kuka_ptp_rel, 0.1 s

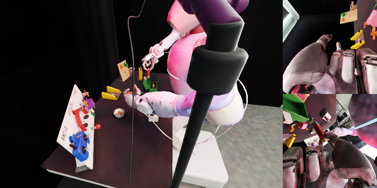R joints 124 -80 -51 129 -72 -6 4, 314 -106 213, -13 68 -72, -98 -19 1, 13, tips -47 -78 196, -45 -100 196, -28 -75 101, -8 -76 93, 11 -84 84. L joints 34 -72 27 110 -20 -9 13, 403 148 188, 19 -98 6, 75 10 -66, 27, tips -48 77 195, -46 112 194, -28 79 96, -7 80 91, 13 87 82. Camera 236 816 597, 12 -82 -55, -99 -15 0

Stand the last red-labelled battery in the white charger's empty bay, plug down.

R: PTP_REL {A1 -0.35, A2 0.87, A3 0.42, A4 -0.34, A5 1.80, A6 -0.92, A7 0.26}
R: GRIP(6.0)
L: PTP_REL {A1 -0.11, A2 0.27, A3 0.14, A4 0.10, A5 0.89, A6 -0.32, A7 0.03}
L: GRIP(30.0)
